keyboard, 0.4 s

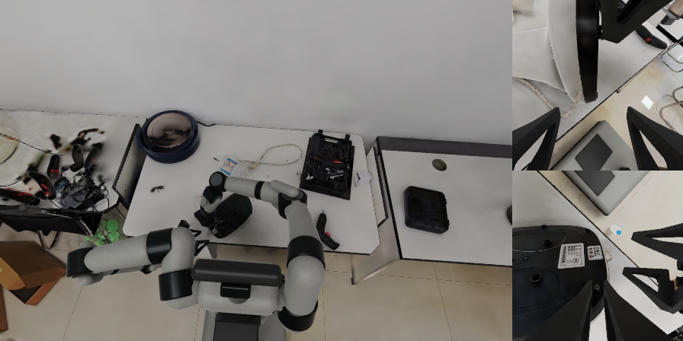R -161 1118 428, -1 99 -10, -77 -7 -63, 12. L -201 1180 385, 78 41 46, 61 -37 -70, 67. Camera 1284, 2 85 52, 100 -2 0

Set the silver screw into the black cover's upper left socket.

R> d3 r2 s7 x12
